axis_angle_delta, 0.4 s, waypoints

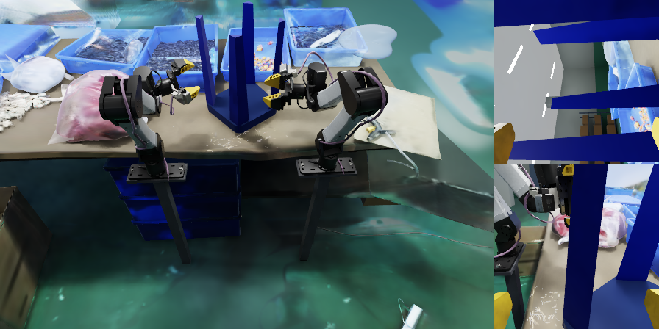R 200 -101 911, 11 99 -1, 99 -11 9, 93. L 246 166 947, 39 -92 10, 11 -6 -99, 94. Camera -757 -6 1520, 69 -1 -72, -3 -100 -1

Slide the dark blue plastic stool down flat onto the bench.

right position: 0.1 0.0 -0.5; rotation: -0.24 0.97 0.00 2.6; gripper: 9.4
left position: 0.0 0.0 0.0; rotation: 0.24 0.36 -0.90 0.1
